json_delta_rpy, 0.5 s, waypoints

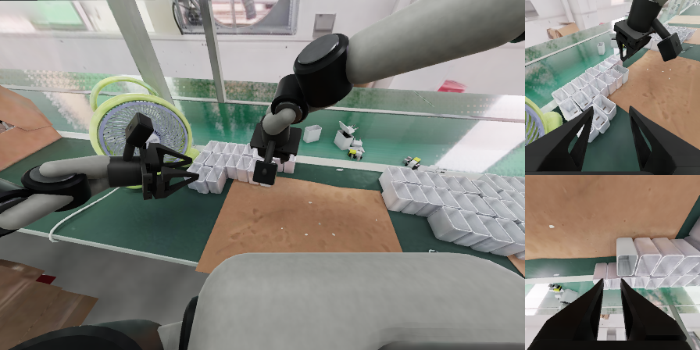R 397 23 93, 32 -10 -94, 28 96 -1, 26. L 335 225 117, 48 -78 -40, -87 -50 -7, 55. Base. Camera 61 60 375, 70 0 -71, 0 -100 0

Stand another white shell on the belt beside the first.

{"right": {"position": {"x": -5.5, "y": 7.9, "z": -3.7}, "rotation": {"roll": -0.2, "pitch": 0.0, "yaw": 2.0}}, "left": {"position": {"x": 0.2, "y": 0.0, "z": 0.3}, "rotation": {"roll": -0.3, "pitch": 0.0, "yaw": 0.3}, "grip": 0.63}, "base": {"forward": -0.4, "left": 0.4, "turn_left": -0.1}}
